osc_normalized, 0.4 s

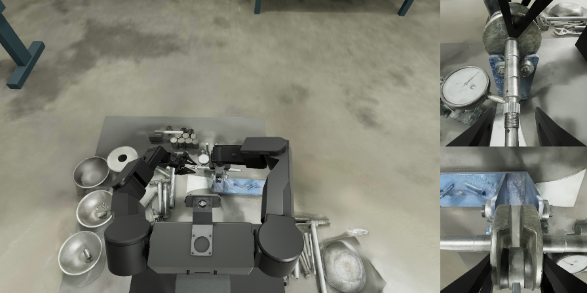R 478 -43 242, 17 -2 -98, 5 100 -1, 42. L 487 91 212, -5 -88 -47, -100 5 0, 45. Camera -165 -41 1421, 55 0 -84, 1 -100 1

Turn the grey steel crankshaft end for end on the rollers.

[-0.006, 0.003, 0.000, 0.001, 0.003, 0.004, 1.00, 0.014, 0.000, 0.002, -0.005, -0.009, 0.007, 1.00]
